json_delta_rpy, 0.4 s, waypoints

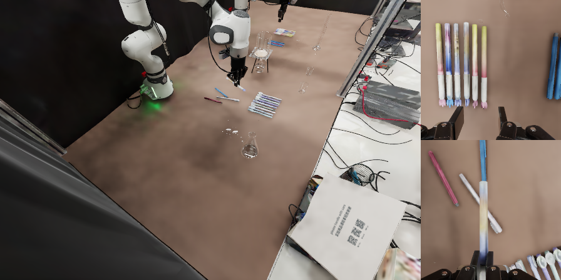R 464 -361 148, 1 -3 -100, 34 94 -2, 10. L 355 545 121, 0 0 -100, 5 -100 0, 44. Camera 886 -1148 840, -38 45 -81, 82 56 -8

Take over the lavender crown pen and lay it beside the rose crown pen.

{"right": {"position": {"x": 33.7, "y": 51.0, "z": 65.9}, "rotation": {"roll": 1.4, "pitch": 0.5, "yaw": -8.1}, "grip": 0.00}, "left": {"position": {"x": 0.0, "y": 0.0, "z": 0.2}, "rotation": {"roll": -0.2, "pitch": 0.2, "yaw": -0.2}}}
